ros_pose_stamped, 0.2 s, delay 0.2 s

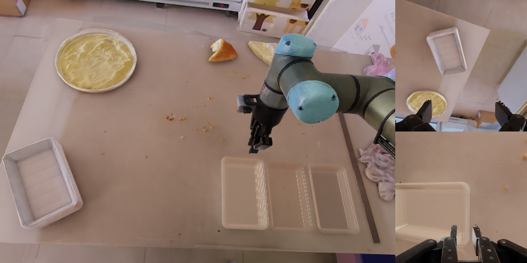R 436 -270 104, -33 10 -94, 90 -26 -34, 24. L 375 368 426, 48 1 -87, -2 100 0, 87. Camera 246 36 750, 37 -22 -90, -25 -96 13
right_pose: {position: {x: 0.4361, y: -0.2696, z: 0.1040}, orientation: {x: -0.789, y: -0.589, z: 0.101, w: 0.142}}
right_gripper: {position: 0.0242}
left_pose: {position: {x: 0.3751, y: 0.3676, z: 0.4262}, orientation: {x: -0.008, y: 0.968, z: 0.001, w: 0.250}}
left_gripper: {position: 0.0870}

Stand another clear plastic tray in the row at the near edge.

right_pose: {position: {x: 0.4318, y: -0.2685, z: 0.0933}, orientation: {x: -0.789, y: -0.589, z: 0.102, w: 0.143}}
